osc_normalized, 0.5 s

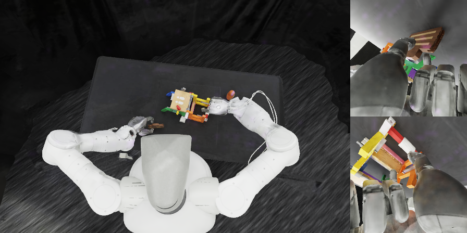R 454 -207 100, 34 24 -91, -22 -92 -32, 40, tips -48 -71 200, -46 -120 200, -24 -78 98, -3 -82 92, 18 -87 80. L 366 124 49, 8 -50 -86, 99 11 2, 31, tips -46 73 197, -45 112 197, -25 75 101, -5 78 96, 15 80 86. Camera 42 -27 1288, 30 1 -96, 2 -100 -1

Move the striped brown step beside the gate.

[-0.038, 0.121, 0.135, -0.023, -0.017, 0.025, 0.10, 0.000, 0.000, 0.000, 0.000, 0.000, 0.000, 0.000, 0.000, 0.000, 0.000, 0.000, 0.000, 0.000, 0.000, 0.000, 0.003, 0.032, 0.082, 0.000, 0.000, 0.000, 0.29, 0.000, 0.000, 0.000, 0.000, 0.000, 0.000, 0.000, 0.000, 0.000, 0.000, 0.000, 0.000, 0.000, 0.000, 0.000]
